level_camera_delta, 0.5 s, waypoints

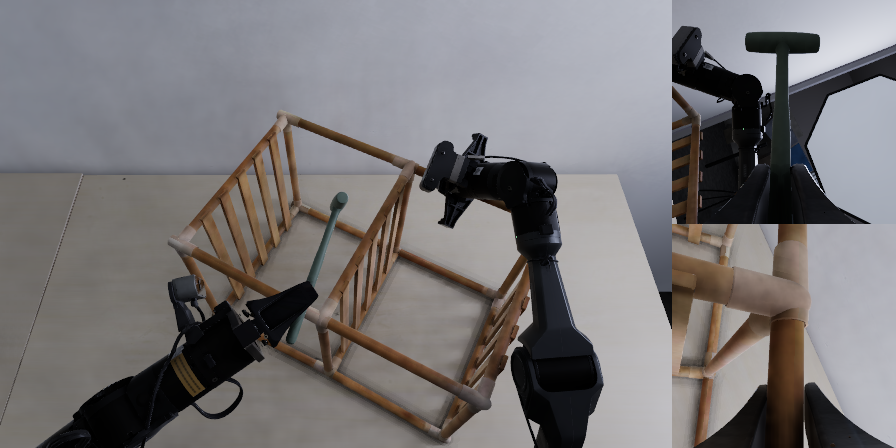R 176 734 539, -37 74 57, 38 -44 82, 16. L -44 517 224, 82 -9 57, 14 -93 -35, 12. Camera 1056, -1 85 52, 100 1 0

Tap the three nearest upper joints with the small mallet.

R501489503508494498484 L500500500500500500488
